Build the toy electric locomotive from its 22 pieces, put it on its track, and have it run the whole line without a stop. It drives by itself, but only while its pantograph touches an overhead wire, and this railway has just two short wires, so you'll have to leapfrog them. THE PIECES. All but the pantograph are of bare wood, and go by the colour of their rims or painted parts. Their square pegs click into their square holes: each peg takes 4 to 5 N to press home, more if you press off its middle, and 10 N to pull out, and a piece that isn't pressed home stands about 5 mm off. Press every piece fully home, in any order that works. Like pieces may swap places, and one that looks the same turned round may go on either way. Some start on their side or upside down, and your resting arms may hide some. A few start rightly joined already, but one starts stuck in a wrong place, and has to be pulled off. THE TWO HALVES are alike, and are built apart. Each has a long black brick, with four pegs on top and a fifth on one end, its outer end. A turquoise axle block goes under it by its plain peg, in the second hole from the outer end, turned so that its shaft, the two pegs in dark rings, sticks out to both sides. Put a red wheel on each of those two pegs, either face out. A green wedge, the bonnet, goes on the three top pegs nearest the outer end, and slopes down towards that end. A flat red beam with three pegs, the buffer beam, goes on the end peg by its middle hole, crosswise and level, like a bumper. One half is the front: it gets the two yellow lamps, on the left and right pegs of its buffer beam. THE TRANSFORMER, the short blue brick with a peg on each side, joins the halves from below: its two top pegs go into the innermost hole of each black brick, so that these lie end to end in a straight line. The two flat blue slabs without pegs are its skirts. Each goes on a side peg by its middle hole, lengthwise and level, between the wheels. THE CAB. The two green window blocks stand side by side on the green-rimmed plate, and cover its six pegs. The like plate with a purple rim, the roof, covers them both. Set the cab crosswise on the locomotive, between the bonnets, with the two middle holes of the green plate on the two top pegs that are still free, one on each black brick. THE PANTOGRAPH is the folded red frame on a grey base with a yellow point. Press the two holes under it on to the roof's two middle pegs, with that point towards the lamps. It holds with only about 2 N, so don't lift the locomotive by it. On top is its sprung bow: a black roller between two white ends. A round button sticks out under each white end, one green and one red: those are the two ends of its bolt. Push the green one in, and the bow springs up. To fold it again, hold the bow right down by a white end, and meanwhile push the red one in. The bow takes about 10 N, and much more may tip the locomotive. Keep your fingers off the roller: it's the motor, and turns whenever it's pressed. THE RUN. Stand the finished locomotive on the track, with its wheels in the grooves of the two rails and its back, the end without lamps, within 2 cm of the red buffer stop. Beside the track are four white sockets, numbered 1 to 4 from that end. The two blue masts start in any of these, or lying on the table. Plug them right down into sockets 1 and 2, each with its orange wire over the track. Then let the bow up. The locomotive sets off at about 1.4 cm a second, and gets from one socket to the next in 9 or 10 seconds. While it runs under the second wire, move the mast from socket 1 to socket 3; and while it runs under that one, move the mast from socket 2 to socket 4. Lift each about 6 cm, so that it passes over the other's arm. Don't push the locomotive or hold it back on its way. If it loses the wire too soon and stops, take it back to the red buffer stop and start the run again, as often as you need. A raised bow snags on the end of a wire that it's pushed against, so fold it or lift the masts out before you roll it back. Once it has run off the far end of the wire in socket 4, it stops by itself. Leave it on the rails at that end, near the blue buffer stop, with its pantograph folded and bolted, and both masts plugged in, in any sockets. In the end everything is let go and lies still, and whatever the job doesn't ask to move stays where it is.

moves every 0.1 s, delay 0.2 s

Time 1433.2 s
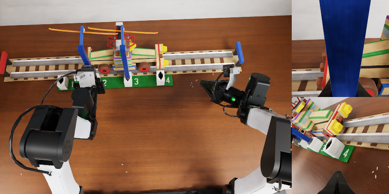C569 R550699346425531558562562547000 L450699361498515599600500502016

L500496504
L500496504
L496472505508499500490
L492448507515499501490
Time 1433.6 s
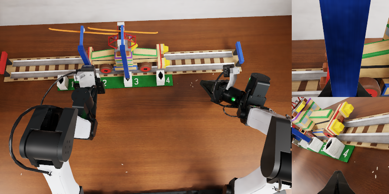C569 R550699346425531558562562547000 L450699361498515599600500502016

L492438505515499501490
L492427503514498500490
L492425500513497500490
L492425497513497501490
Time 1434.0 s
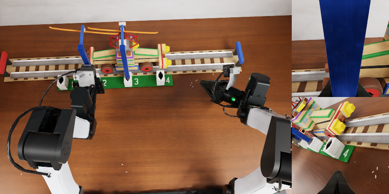C569 R550699346425531558562562547000 L450698361500516599600500500016

L492440497510496501490
L492453499507496501490
L503472491503496501490
L514485482500496501490
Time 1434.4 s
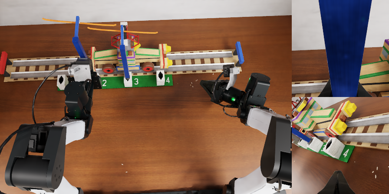C569 R550699346425531558562562547000 L450685360501514599600500499016

L515486481501496501490
L524485480502497500490
L527486481503495500490
L528485481503494500490
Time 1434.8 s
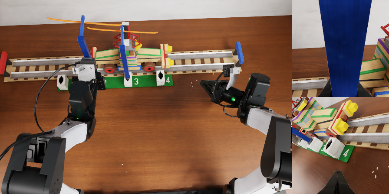C569 R550699346425531558562562547000 L455684358501518598600501499016

L530484485504494499490
L528483490504493498490
L530480495505492498490
L517479500506492497490
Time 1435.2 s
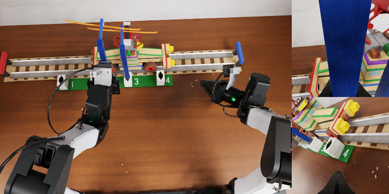C569 R550699346425531558562562547000 L468684354502520598600504497016

L519478502507492497490
L523485501505492497490
L530487500504492498490
L535487502504494498490
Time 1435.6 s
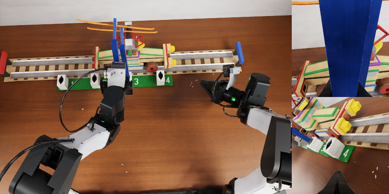C569 R550699346425531558562562547000 L479681353501518598600504499016

L534486505505493497490
L530486508505492497490
L530489509504492497490
L531490511505493496490
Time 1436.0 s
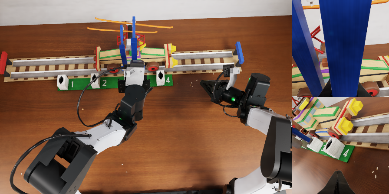C569 R550699346425531558562562547000 L493680354501516599600504498016

L530490511505493496490
L529491515506494495490
L528491520507494493490
L521493518507495493490
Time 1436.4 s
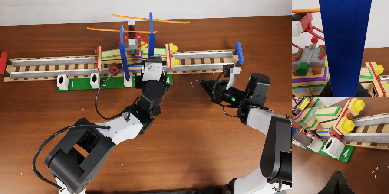C569 R550699346425531558562562547000 L506680359500514599600503500016

L514494513506495494490
L507493506505495495490
L505490504504495495490
L499502497501496499490
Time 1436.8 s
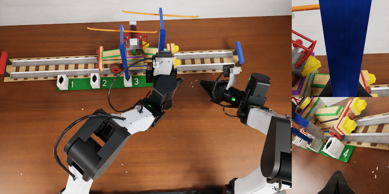C569 R550699346425531558562562547000 L513682365499510599600500501016

L495515493497496502490
L494521491496496504490
L493524491496496504490
L493525490496496504490
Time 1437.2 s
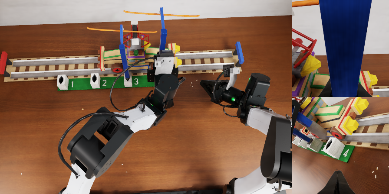C569 R550699346425531558562562547000 L514683366498511599600500502016

L493525490495496505490
L492525489495496505490
L492529488494497506490
L493527490494497506490
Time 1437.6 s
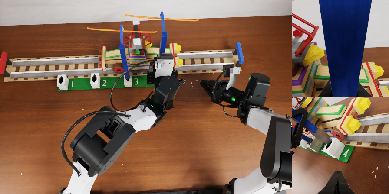C569 R550699346425531558562562547000 L513688366497514599600503502016

L494525491495497505490
L492540488493498507490
L490555485491498509490
L489560484490498509490
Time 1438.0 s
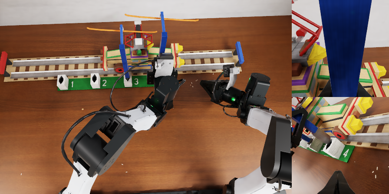C569 R550699346425531558562562547000 L513688366497514599600502502016

L489573483487499512490
L490573484486500513490
L491572483485500513490
L491572483485501513490
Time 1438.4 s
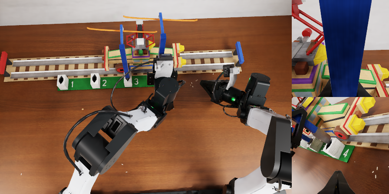C569 R550699346425531558562562547000 L513687365495511599600501505016

L491571484485501512490
L491572483485501513490
L491572483485501512490
L491572483485501513490
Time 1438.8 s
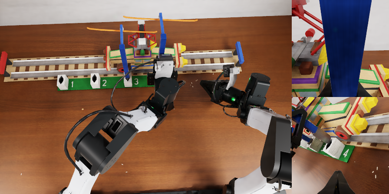C569 R550699346425531558562562547000 L513687365495510599600501505016

L491572484485501512490
L491572483484501512490
L491572483484501512490
L491571484485501512490
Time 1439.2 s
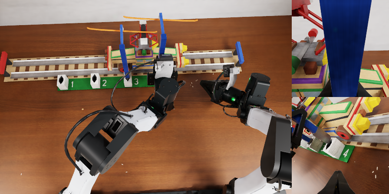C569 R550699346425531558562562547000 L513687365495510599600501505016

L491571484485501512490
L491571484485501512490
L500500500500500500490
hold
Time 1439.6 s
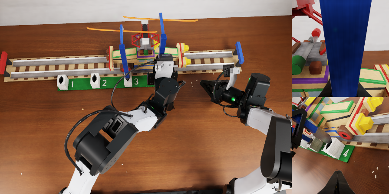C569 R550699346425531558562562547000 L513687365495510599600501505016

L500503500
L499504499
L499504499
L499504499
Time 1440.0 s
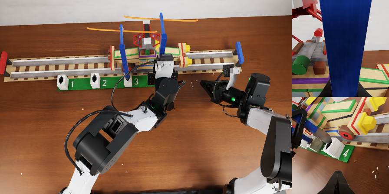C569 R550699346425531558562562547000 L513687365496510599600501504016

L499504499
L499504499
L499504499
L499503499
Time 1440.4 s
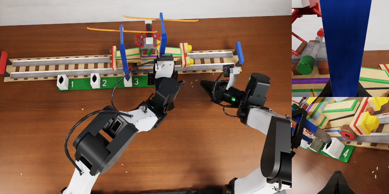C569 R550699346425531558562562547000 L513687365496510599600501504016

L499503499
L499503499
L499503499
L499503499
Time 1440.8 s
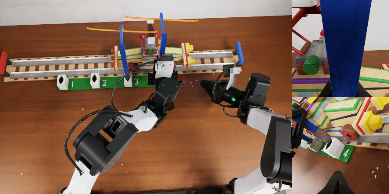C569 R550699346425531558562562547000 L513687365496510599600501504016

L499503499
L499503499
L504495496500501498490
L508487494501503496490
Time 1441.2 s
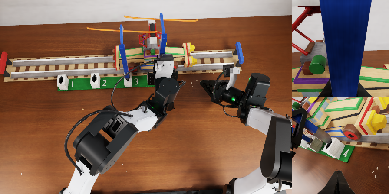C569 R550699346425531558562562547000 L513687365496510599600501504016

L510487492500504496490
L510488492498505496490
L512489490498506496490
L514490489498506495490
